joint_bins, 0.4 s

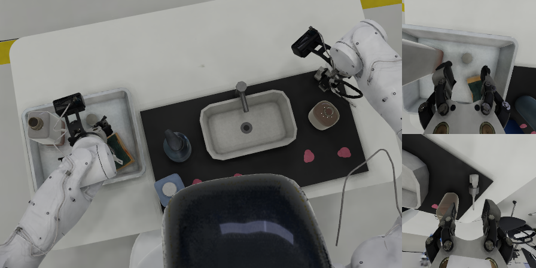R joints -38 -41 35 -75 -31 -14 81, 434 -363 103, -1 -1 -100, 57 -82 0, 63. L joints 69 -47 -41 -100 34 50 -36, 420 267 67, 54 10 -84, 18 -98 0, 61. Camera 160 20 1348, 15 -2 -99, -16 -99 0

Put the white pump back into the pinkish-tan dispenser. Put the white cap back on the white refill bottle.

149 117 99 153 135 123 127 131 135 123 118 128 140 124 120 127
